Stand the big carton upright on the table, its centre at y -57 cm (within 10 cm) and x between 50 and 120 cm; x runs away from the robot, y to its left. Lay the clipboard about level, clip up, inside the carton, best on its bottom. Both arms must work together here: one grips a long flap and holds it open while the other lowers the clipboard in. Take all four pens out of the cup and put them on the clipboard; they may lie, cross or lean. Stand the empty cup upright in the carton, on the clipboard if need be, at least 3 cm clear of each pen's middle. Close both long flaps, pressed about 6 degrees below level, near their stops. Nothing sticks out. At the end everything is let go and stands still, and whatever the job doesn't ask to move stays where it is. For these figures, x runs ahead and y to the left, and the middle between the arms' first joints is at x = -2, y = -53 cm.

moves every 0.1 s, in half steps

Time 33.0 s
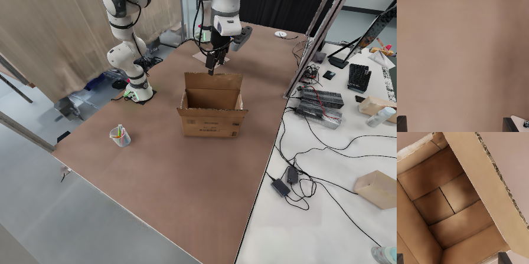C555 R518605401494600503446499416088e425555465 L642588637506600497456500410088e542548706

R493506505500508500467 L478516493500514500464
R484510510500514500467 L455532488502526499464
R478516514497522499469 L434548481502538499468
R472518516497524499479 L420554478502542499477
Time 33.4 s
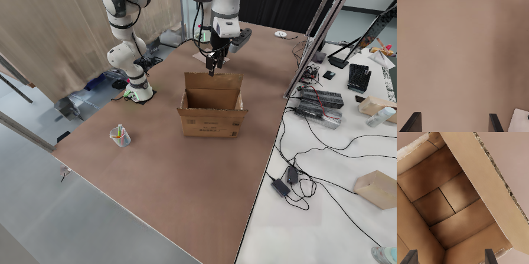C555 R518606402493600504442499419061e425555465 L637592634505600498446501416060e540547707

R465516521497526497489 L412556478499546498487
R461516522497526497500 L409554483499546498500
R459516523497528497500 L411556487499546498500
R457516524497528497500 L411556489499546496500
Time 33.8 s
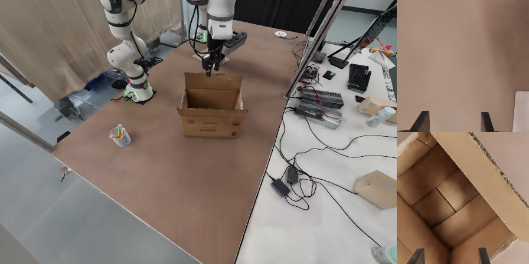C555 R515608404494600503432498426055e420552468 L626600631504600499429502430051e533546709

R458518525497528497500 L411558487499546496500
R460518525497528497500 L411558487499546496500
R460518525499528496500 L412558487499546498500
R460518525499528496500 L412556487497546499500
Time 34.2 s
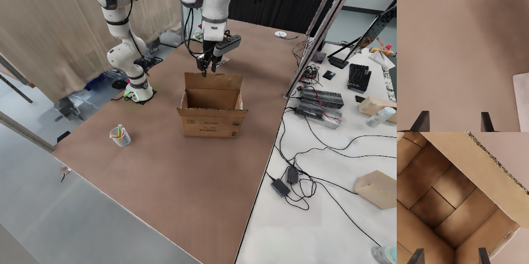C555 R511611406494600503424497436055e416550471 L615608628503600500415503448051e527545712

R460520525499528496500 L414556486497546499500
R463520526499528496500 L416556485497546497500
R463520526499528496500 L416556485497546497500
R463518528499528496500 L414556486497546497500
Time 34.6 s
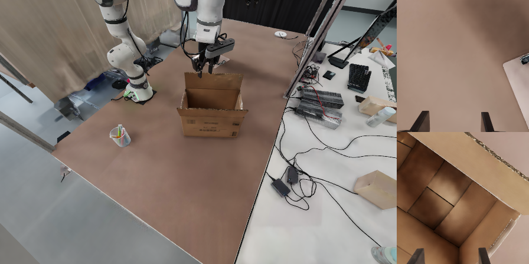C555 R507614408494600503416497446055e411548474 L603616624503600500405502468051e522545715

R463518526498528494500 L414554486497546499500
R463518526498528494500 L416554485497546499500
R463518526498528494500 L416554485497546499500
R463518526498528494500 L418554485497546497500
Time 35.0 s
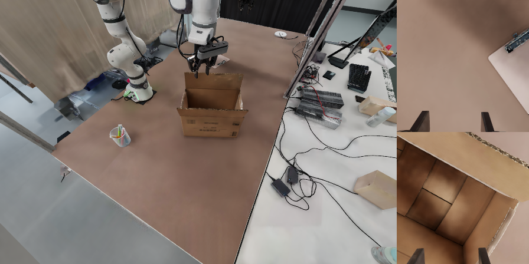C555 R503616410495600502410497457055e407547477 L592624621502600501401502490051e518545717

R464518525498528494500 L418554485495548498500
R464518525498528494500 L418554485496548499500
R464518525498528494500 L419554486496546499500
R464518523499528496500 L419554486497546499500
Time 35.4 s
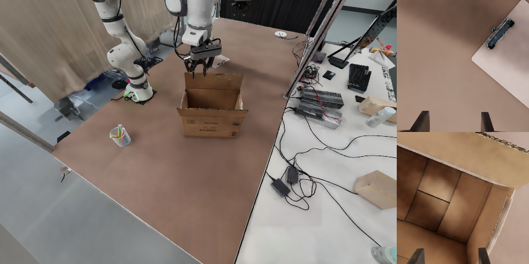C555 R499619413496600502405497468055e403546480 L581632618501600501401501513051e516545718

R462518524499528496500 L418552485497546499500
R464518523498528494500 L418552485496546499500
R463518522498528494500 L420552484496546499500
R463518522498528494500 L420552484496546499500
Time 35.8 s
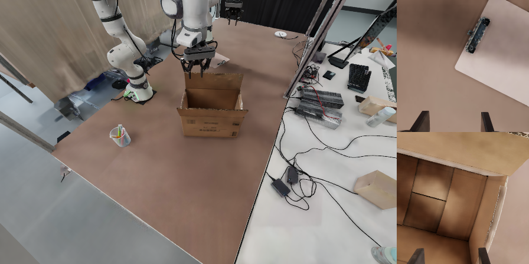C555 R496621415496600501402497479055e399545482 L571639615501600501405501533051e516545719

R461518522498528494500 L421552486496546499500
R462518520498528494500 L420552484496546501500
R462516520498528494500 L424550484496544501500
R466514518498526494500 L433546485496540501500
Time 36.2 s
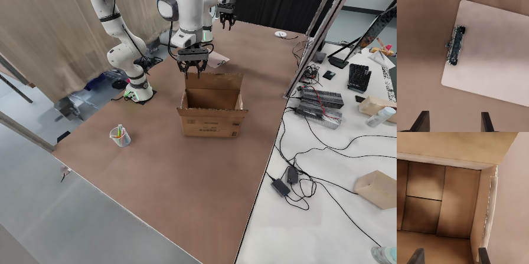C555 R492624418497600501400497492055e395545485 L558648613501600501416500555051e515545719

R470512517498522494500 L444540486496534501500
R477508512499516496500 L462528488498522501500
R481506511501514496500 L468524488498518501500
R484506510501512496500 L473520489496516501500
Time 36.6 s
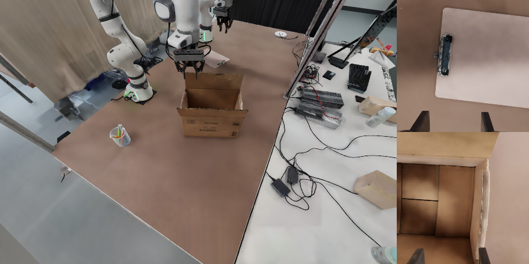C555 R489625419498600501400498499055e392545487 L553651611501600501423500564051e515545718

R486506509501512496500 L474520488496516501500
R486506509499510496500 L475520490496516501500
R486504509499510496500 L476520492496514501500
R488504508499510496500 L476518492496512501500
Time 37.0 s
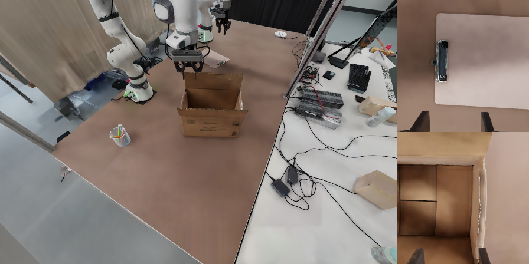C555 R488626419498600501400498502055e392545488 L550654610501600501428500569051e516545718

R488502508499510496500 L474518492498512501500
R488502508499510496500 L476516492498512501500
R490502508499508496500 L481512494496510501500
R491502505499506496500 L487508494496506501500
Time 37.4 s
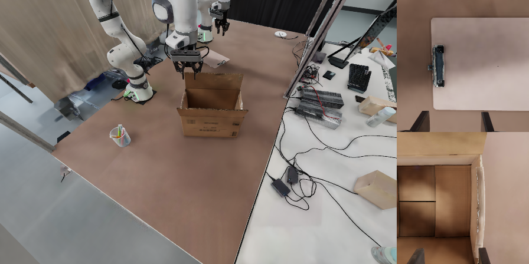C555 R488626420498600501400498505055e391545488 L548655610501600502431500572051e516545717

R491500505499504496500 L490506497
R493500505 L492506496
R493500505 L492506496
R494500506 L493504498
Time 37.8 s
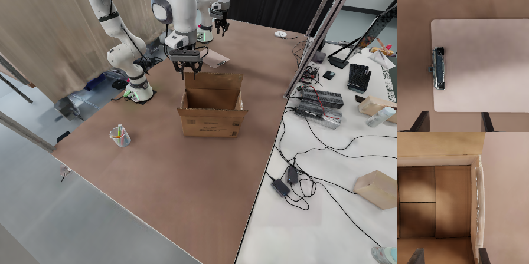C555 R487626420499600500400499506055e390545489 L547656609501600501431500573051e516545717

R496500506 L494502500
R497500503
hold
hold
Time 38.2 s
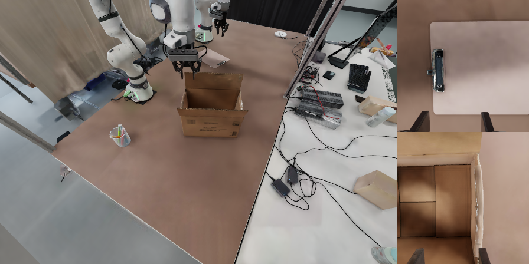C555 R486626421500600500400500507055e389545491 L547656609500600500432500573051e516545717

hold
hold
hold
hold
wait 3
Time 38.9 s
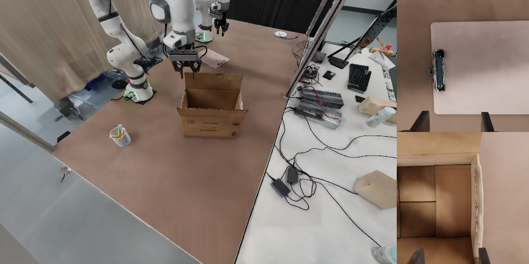C555 R486626421500600500400500507055e389545491 L547656609500600500432500573051e516545717

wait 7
R502496499
R502496499
R496516499 L504528492
R489538498 L507556483
R482558498 L510582473
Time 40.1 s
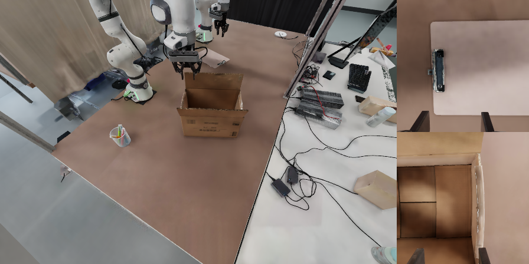C555 R487628420500600500400500507055e389545490 L547658609500600499432501573051e517545716

R474572499 L511598466
R468576499 L514606461
R464574500 L515608459
R463572498 L517606458
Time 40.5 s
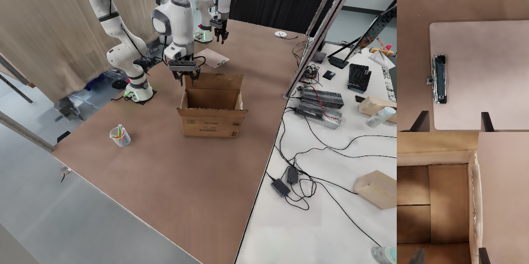C555 R484638420499600501400499508055e390545490 L548672606500600499432500574051e523545706

R463570498 L516604456
R464570500 L516602454
R466570499 L515602452
R468570501 L514600448
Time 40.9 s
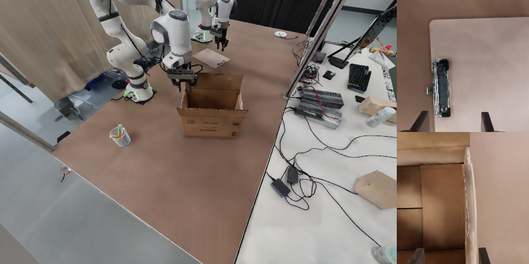C555 R481647420499600501400499508055e390545490 L549684603501600500432501574051e530548697

R472568499 L515600448
R475568500 L514598450
R478566499 L516594454
R481564500 L514588463
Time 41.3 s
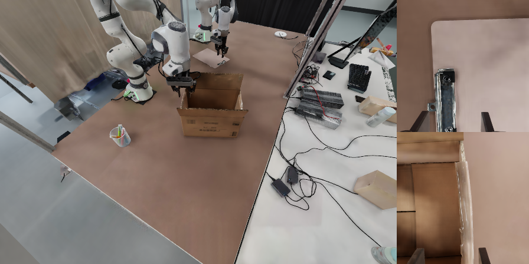C555 R479657420500600501400499508055e392545488 L551698599500600500432500574051e538553685

R483562500 L510580469
R485546499 L506558475
R485542499 L505544477
R487538498 L505532479
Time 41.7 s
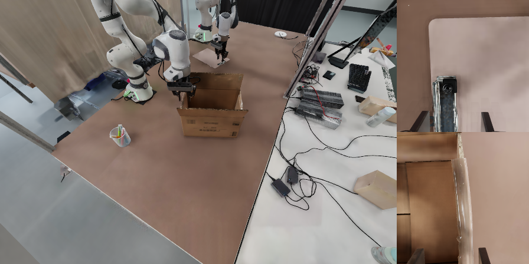C555 R479664420499600501400499508055e394545486 L551706598499600500432499574051e542557679

R487536498 L505524479
R487528498 L506520481
R485526501 L507520483
R487524500 L507520483
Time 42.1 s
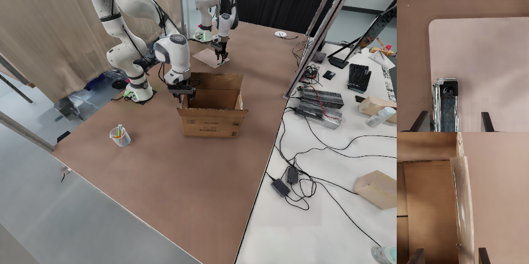C555 R479668420499600501400499508055e396545485 L551707597499600500432499574051e543557678

R485524501 L507522483
R485526501 L505522483
R485526501 L505524483
R485524501 L505522483
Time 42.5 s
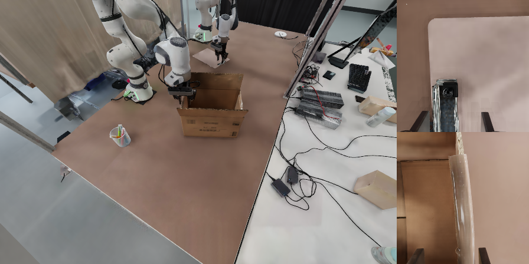C555 R479671420500600501400499508055e397545484 L551709597499600500432499574051e544558677

R487518500 L505520483
R487512500 L505516483
R487506500 L507514485
R487504500 L507514485
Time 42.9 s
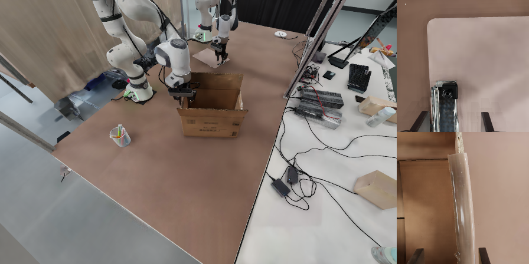C555 R479672420499600501400499508055e398545483 L551709597499600500432500573051e544559677

R487504500 L507512485
R487504500 L504512486
R489502500 L500510489
R492498501 L500506494
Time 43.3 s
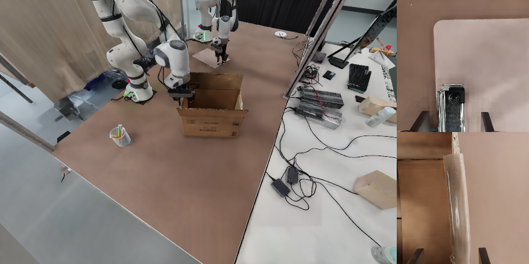C555 R478673420499600501400499507055e398545483 L552711596500600500432500573051e544560675

R494496502
R496494501
R498494501 L501496502
R498496501 L501496504
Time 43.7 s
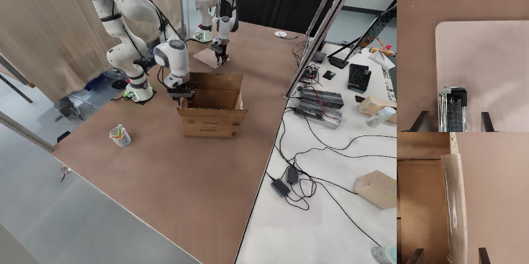C555 R478673420500600500400500507055e397545483 L552711595500600500431500573051e545560674

L501496504
L501496504
L501496504
L501496504
L501496504
L501496504
L501496504
L501496504
L499496504
